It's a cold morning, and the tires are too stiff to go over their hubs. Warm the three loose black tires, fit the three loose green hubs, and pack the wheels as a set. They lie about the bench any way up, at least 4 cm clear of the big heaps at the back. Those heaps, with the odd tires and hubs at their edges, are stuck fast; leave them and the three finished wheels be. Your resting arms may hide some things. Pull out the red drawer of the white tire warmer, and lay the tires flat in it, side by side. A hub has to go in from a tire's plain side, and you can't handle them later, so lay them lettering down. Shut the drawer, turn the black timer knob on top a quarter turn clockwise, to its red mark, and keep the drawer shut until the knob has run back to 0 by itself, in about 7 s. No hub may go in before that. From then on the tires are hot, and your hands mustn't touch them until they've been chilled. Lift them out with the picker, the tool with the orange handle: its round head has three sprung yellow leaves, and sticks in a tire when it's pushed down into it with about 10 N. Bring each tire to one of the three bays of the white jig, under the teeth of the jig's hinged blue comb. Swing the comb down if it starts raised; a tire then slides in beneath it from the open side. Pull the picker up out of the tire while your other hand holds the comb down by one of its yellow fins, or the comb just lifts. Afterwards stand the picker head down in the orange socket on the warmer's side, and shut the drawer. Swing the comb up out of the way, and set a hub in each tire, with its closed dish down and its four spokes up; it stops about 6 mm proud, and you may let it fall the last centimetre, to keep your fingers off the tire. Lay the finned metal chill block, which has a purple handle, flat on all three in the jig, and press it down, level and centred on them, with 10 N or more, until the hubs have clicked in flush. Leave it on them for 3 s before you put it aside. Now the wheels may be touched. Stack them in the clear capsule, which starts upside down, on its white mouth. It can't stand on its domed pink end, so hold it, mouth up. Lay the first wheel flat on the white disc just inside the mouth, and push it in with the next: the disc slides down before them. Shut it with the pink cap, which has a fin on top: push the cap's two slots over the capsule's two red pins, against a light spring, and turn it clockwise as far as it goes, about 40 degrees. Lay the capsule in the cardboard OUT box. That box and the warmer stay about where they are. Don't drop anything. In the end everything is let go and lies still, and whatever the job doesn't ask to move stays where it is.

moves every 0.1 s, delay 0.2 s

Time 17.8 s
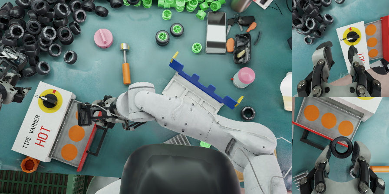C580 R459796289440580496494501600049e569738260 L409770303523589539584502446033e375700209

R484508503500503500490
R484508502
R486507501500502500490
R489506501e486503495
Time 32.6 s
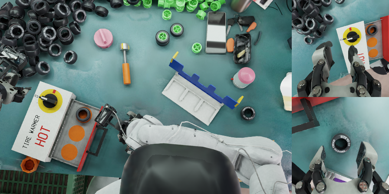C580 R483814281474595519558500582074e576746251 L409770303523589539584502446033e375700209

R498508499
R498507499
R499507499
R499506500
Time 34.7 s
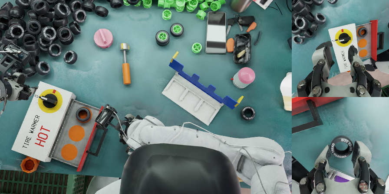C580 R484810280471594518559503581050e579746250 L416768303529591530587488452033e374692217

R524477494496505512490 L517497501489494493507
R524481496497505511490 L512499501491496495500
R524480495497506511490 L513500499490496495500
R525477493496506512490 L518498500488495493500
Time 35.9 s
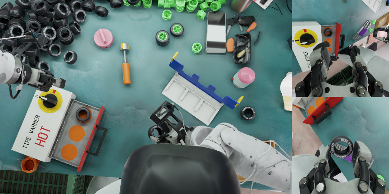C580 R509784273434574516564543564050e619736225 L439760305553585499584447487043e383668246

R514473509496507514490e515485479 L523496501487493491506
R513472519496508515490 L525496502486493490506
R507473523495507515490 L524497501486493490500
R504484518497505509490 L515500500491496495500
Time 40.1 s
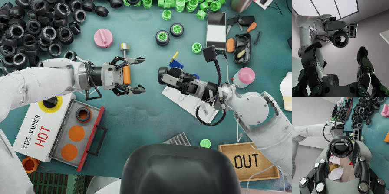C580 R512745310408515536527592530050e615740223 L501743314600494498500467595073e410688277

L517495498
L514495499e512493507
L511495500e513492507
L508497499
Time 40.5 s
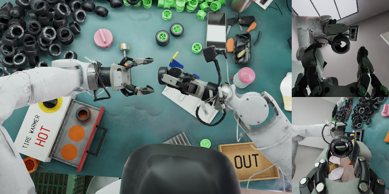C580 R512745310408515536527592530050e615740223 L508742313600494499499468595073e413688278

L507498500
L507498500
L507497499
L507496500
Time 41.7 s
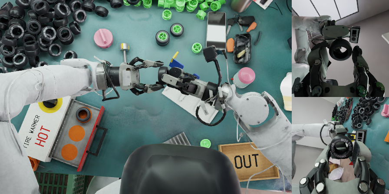C580 R512745310408515536527592529050e615740223 L513741313600494498500468595051e418685281

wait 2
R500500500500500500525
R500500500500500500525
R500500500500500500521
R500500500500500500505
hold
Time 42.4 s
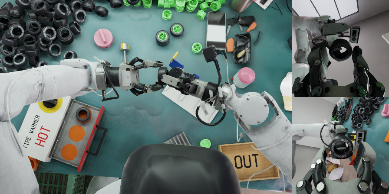C580 R512745310408515536527592530071e616740223 L513741313600494498500468595051e418685281

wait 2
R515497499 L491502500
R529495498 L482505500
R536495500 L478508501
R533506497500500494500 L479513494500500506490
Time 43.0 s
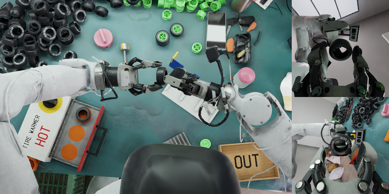C580 R515744310408515536527592530073e617739221 L511741313600493498500468595051e417685280

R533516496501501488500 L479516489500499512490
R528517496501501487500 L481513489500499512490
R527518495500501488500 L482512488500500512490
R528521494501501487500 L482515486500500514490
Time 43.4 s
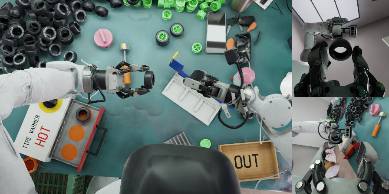C580 R527746309410522537534589530073e624732217 L504746311600502498502467595051e414683278

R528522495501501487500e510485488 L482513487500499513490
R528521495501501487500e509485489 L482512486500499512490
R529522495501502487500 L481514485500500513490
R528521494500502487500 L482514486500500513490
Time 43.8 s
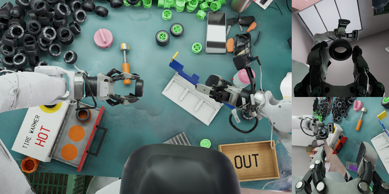C580 R540755307417540538552580530073e630724213 L496752305598522499508468595051e410674275

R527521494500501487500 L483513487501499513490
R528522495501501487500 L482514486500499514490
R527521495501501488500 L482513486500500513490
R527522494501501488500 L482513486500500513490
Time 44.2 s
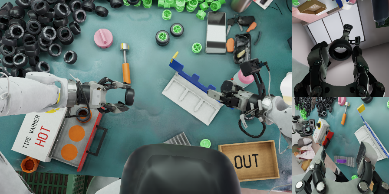C580 R550762304425553540565570530073e633717209 L490758301593538500513469594051e408667273

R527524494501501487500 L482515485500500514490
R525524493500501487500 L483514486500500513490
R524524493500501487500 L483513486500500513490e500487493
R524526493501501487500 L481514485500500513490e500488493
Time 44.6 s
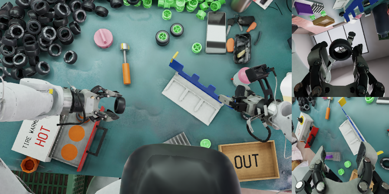C580 R562771303437565542577556530073e636710207 L483764295584555500518472594051e408660270

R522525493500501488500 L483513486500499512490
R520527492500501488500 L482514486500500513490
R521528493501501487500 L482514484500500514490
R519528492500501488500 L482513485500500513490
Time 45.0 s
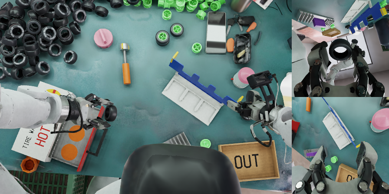C580 R573782300452576544588539528073e636706206 L475771289571571501523476594051e409655268

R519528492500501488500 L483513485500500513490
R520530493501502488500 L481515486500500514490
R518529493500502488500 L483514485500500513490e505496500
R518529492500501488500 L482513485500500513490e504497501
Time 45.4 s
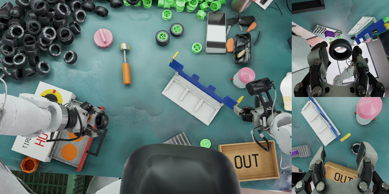C580 R581793297468583545594521527073e636707206 L468777284556583502527480594051e413651268

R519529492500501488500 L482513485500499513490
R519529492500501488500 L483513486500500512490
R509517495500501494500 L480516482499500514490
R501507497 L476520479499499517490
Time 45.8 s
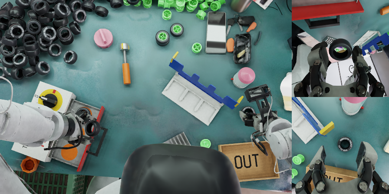C580 R589803295483587547596505526073e635711205 L461783279541591503529484594051e415649268

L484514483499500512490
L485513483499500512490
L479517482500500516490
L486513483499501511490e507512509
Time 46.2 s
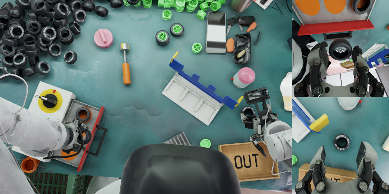C580 R591807294488588547597500525073e635713205 L452790273520598504531490595051e421651272

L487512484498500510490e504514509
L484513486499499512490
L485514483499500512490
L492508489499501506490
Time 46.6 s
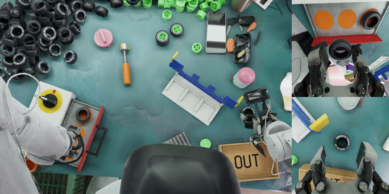C580 R591807294488588547597500525073e635713205 L445796268502600504532496595050e425655276

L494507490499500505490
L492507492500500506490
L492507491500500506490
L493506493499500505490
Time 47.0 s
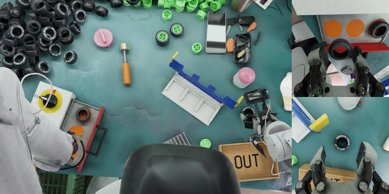C580 R591807294488588547597500525073e635713205 L441800264491600504532499595050e428660279

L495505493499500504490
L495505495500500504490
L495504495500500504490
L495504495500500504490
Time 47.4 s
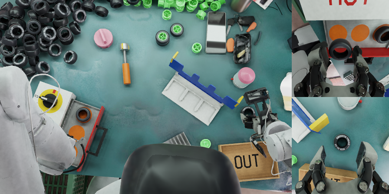C580 R591807294488588547597500525073e635713205 L438802262485599504531501595050e431664281

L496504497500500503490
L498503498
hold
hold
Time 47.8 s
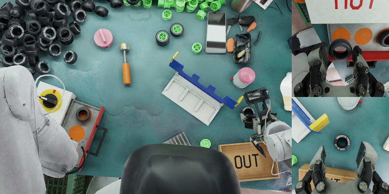C580 R591807294488588547597500525073e635713205 L436803261481598504531503595050e432666282

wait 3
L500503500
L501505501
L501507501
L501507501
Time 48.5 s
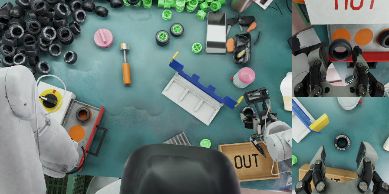C580 R591807294488588547597500525073e635713205 L436804261480598504531503595050e432667282

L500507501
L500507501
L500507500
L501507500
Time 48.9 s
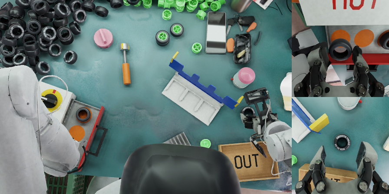C580 R591807294488588547597500525073e635713205 L436807261480598504531503595050e433670283

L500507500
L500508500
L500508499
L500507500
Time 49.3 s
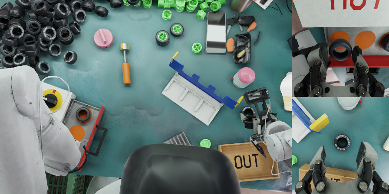C580 R591807294488588547597500525073e635713205 L436810261480598504531503595050e433673284

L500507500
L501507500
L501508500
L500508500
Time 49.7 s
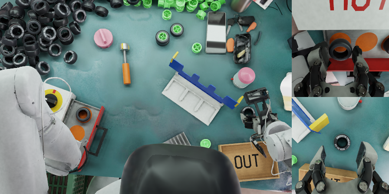C580 R591807294488588547597500525073e635713205 L436813261480598504531503595050e433676284

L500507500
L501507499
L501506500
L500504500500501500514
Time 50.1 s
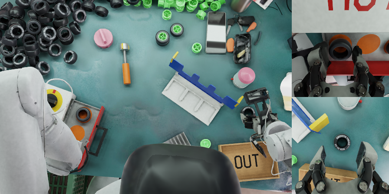C580 R591807294488588547597500525073e635713205 L436816261480598504531503595050e433679284

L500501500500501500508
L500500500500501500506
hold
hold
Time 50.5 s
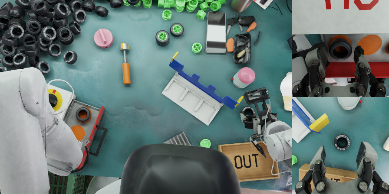C580 R591807294488588547597500525073e635713205 L437817261480598504532503595058e434681285

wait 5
R500504500
R500508501
R500510501
R500509501
R500509501
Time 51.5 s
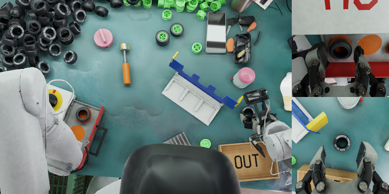C580 R591809294488588546597500525073e634715205 L436817261480598504532503595058e434681285

R499509502
R499509502
R500509502
R500509501
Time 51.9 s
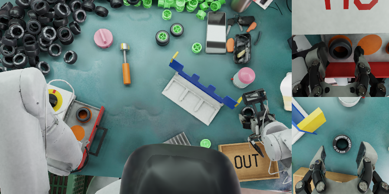C580 R591813294488588546597500525073e633717205 L436817261480598504532503595058e434681285

R500507501
R500507501
R500506502
R500507502
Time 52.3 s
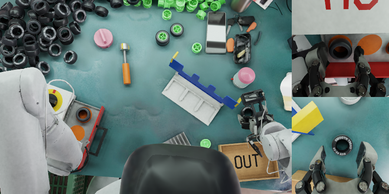C580 R591816294488588546597500525073e632720205 L436817261480598504532503595058e434681285

R499505502
R500502501500500500460
R500499501500500500460
R500499501500500500460
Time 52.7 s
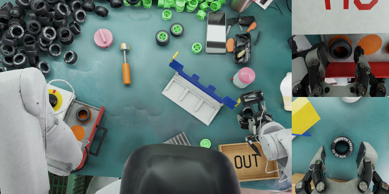C580 R591819294488588546597500525068e631722206 L436817261480598504532503595058e434681285

R500499501500499500460
R500499501500499500460
R501499501500500500460
hold
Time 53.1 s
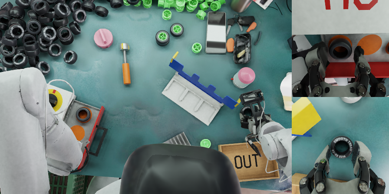C580 R591819294487588546597501525050e631722206 L436817261480598504532503595058e434680285

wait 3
R501485500 L500492500
R500471500 L500483500
R491463492501499506490 L502470502
R482464482501499513490 L503460503
R480471475501499515490 L512467510501499493500
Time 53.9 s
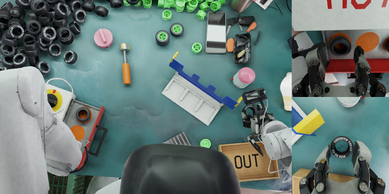C580 R590812294486587546597502524050e633716205 L437812261480598504533503595058e433676284

R480477474500499515490 L520479515501499487500e475469485
R485485478499499512490 L516488515501499488500e476481487
R483484481500499512490 L519489517501499487500
R478482480500499516490 L524488519500500485500
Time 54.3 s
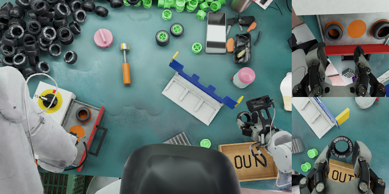C580 R582800286468582548594523525050e637700204 L442801265491600504533499594058e428662280

R483487484500499512490 L518490518501500488500
R483489490500500511490 L518490519501499488504
R474485493500500515490 L524489520501499485500
R479489495500500512490 L519491519502499488500e481498490
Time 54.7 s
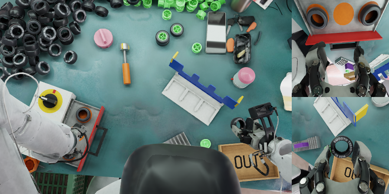C580 R575794281453573549588539526050e638692206 L451796271510599504532493594058e422657275

R478491501500500512490 L519491517501500488500e480501490
R470488505500500516490 L526489520500500485500
R476490506501500513490 L519491519501499488500
R477492510501500512490 L518491518501499489500
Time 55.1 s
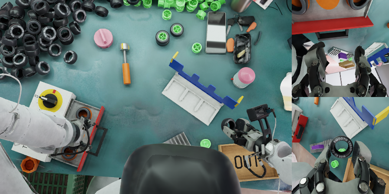C580 R565789280440563549579556526050e638694205 L460792277529596503530488594061e415656272

R471491514501500515490 L523489518500500486500
R473490514501500513490 L520491517501500487500
R474490514501501513490 L519492516501499488506
R470489515501500515490 L523490517500499486506
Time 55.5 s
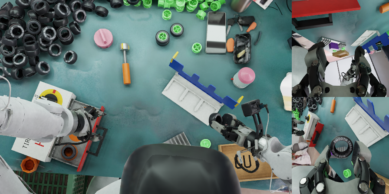C580 R556786284430551549568568527050e637704203 L468787283544590504528482594061e411657270

R473491513501500513490 L520491516500500487500e488514498
R474491514501501514490 L519492517500500487500e488517499
R470490514501500516490 L523490519500499485500
R473492512500500513490 L520492517500499488500
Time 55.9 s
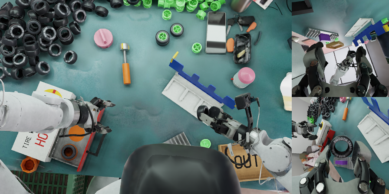C580 R545783289422537550555579528050e633717203 L476783289559581504525477594066e407661270

R474491514501500513490e479534501 L519492516500500488500
R470489515501500515490e474537502 L523490517500500486500
R474491513500501513490 L519492516500499488500
R474490513501500513490 L519492516500499488505
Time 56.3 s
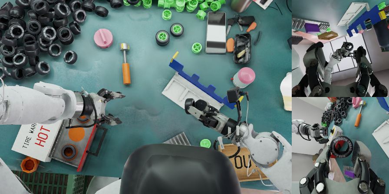C580 R535780294416521550539588529050e626730203 L484778295573568504520473594066e405667271

R473491513501500514490 L521492516500500487505
R473492512500500513490 L520493515500500488500
R484495507500500507490 L511497508500500493500
R488495506501500506490 L508497507500500494500
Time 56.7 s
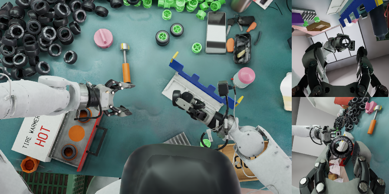C580 R524776300414503551521593530050e616742206 L493773302584554504515469594070e406674273

R488495506501500507490 L509496507500500494500
R486496505500500507490 L510497508500499494500
R488497505500500505490 L508497506499499495500e511505507
R491497504500500504490 L506498505499500496500e512502507
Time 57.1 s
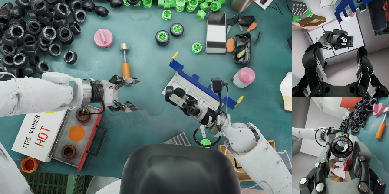C580 R517774303414493551510595530050e610748209 L497771305590544504511468594071e408679275

R492497503500500504490 L505499504500501497500
R492497502500499504490 L504499505500500497500
R492497502501499503490 L505499504500499497500
R493497503501500503490 L505498504500499497500e510502505
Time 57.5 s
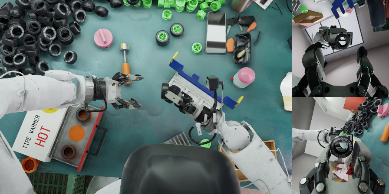C580 R514773305415488551505595530050e606750210 L500769307592539504510468594071e411680277

R495498502 L504499503e512499506
R497499501
hold
hold
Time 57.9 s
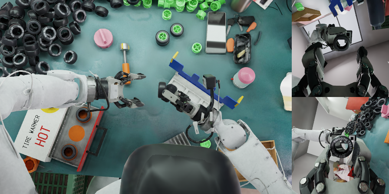C580 R512772305415485551502595531050e604751211 L501769308593536504508468594071e414681278

hold
hold
hold
hold
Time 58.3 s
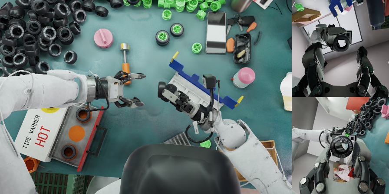C580 R512772306415485551501595531050e604752211 L501769308593536504508468594071e414681279

hold
L508499500
L516499501
L520499499
L518500498
L515501497e515500506
L512501497e516499506
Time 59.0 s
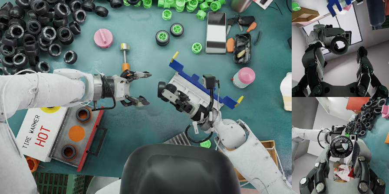C580 R512772306415485551501595531050e604752211 L507768309593536505508467594071e417681280

L509501497
L507501498
L508500499
L508500499
